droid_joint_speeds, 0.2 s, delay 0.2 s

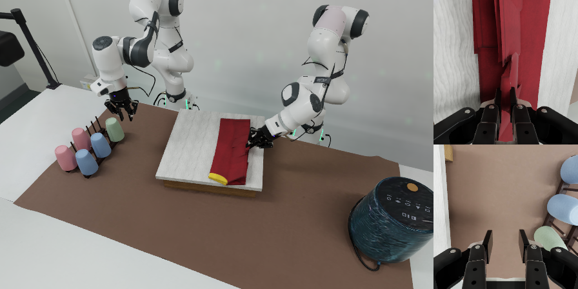R joints 3 -8 0 -115 0 107 -12, 518 -373 259, -1 0 -100, 28 -96 0, 36. L joints -10 -19 -13 -146 -56 132 9, 421 153 171, 8 -62 -78, 14 -77 62, 12. Camera 1245 288 1047, -65 -22 -73, -33 95 0

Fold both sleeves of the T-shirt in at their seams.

[0.00, 0.00, 0.00, 0.00, 0.00, 0.00, 0.00, 0.59, 0.00, 0.00, 0.00, 0.00, 0.00, 0.00, -0.01, 1.00]
